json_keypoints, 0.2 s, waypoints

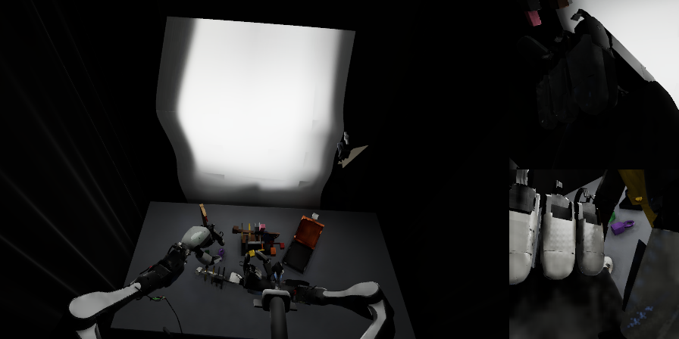R 422 43 175, 91 33 25, 28 -93 21, 19, tips 32 96 73, 33 51 79, 25 75 10, 40 75 -2, 55 74 -17. L 413 167 217, -9 -96 -26, 97 -14 20, 38, tips 34 -105 70, 35 -42 73, 16 -73 11, 30 -72 -4, 44 -72 -18. Camera -44 45 1166, 68 1 -73, 5 -100 3
{"right": {"points": [313.0, 3.3, 145.5, 416.7, 61.3, 171.0, 427.7, 25.2, 179.3], "thumb": [31.7, 96.3, 73.3], "index": [32.9, 51.3, 78.9], "middle": [24.9, 74.8, 9.9], "ring": [40.1, 74.7, -1.7], "little": [55.1, 74.2, -17.4]}, "left": {"points": [423.1, 282.3, 247.8, 440.6, 162.7, 222.6, 384.6, 170.9, 211.1], "thumb": [34.0, -105.3, 70.5], "index": [34.6, -41.8, 72.9], "middle": [16.3, -72.8, 11.0], "ring": [30.4, -72.4, -3.6], "little": [44.0, -71.9, -17.7]}}

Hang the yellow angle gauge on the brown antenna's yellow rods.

{"right": {"points": [323.6, 42.0, 171.3, 438.9, 73.2, 186.8, 442.8, 52.8, 184.9], "thumb": [31.7, 96.5, 73.3], "index": [32.9, 51.2, 78.9]}, "left": {"points": [423.1, 282.3, 247.6, 443.0, 162.4, 223.1, 382.3, 171.2, 210.6], "thumb": [34.1, -104.8, 70.4], "index": [34.6, -42.2, 72.8]}}
